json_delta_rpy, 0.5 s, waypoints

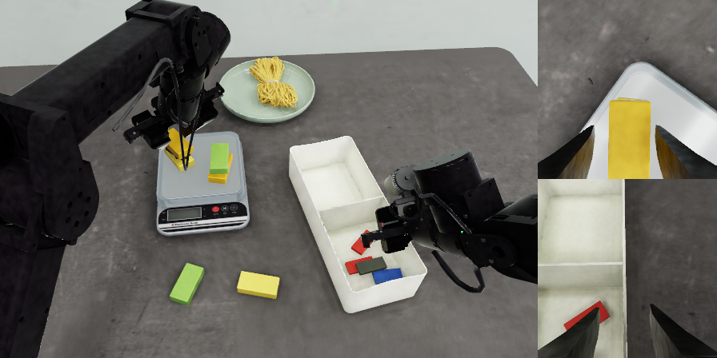R 297 -197 66, 66 12 -74, 17 -99 0, 37. L 477 132 89, 26 24 -94, 59 -80 -4, 45. Camera -73 29 609, 65 -6 -76, -10 -100 0

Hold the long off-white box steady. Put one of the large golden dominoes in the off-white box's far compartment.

{"right": {"position": {"x": 3.8, "y": 0.4, "z": -5.8}, "rotation": {"roll": -0.1, "pitch": -0.5, "yaw": 0.4}, "grip": 0.41}, "left": {"position": {"x": 3.0, "y": -1.0, "z": -1.4}, "rotation": {"roll": -0.8, "pitch": -0.5, "yaw": -0.6}}}
